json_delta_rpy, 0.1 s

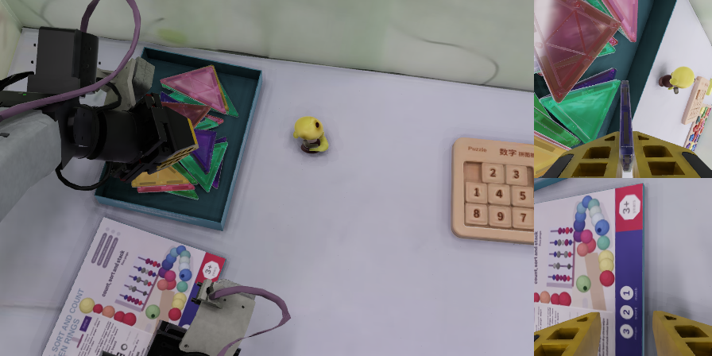R 140 94 54, 49 20 -85, -18 -93 -33, 33. L 370 131 69, 28 -66 -69, 29 -63 72, 4. Camera 56 -2 817, 35 4 -94, 11 -99 0

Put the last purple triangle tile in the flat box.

{"right": {"position": {"x": -0.1, "y": 0.1, "z": -0.5}, "grip": 0.36}, "left": {"position": {"x": 0.4, "y": -0.1, "z": 0.2}, "grip": 0.00}}
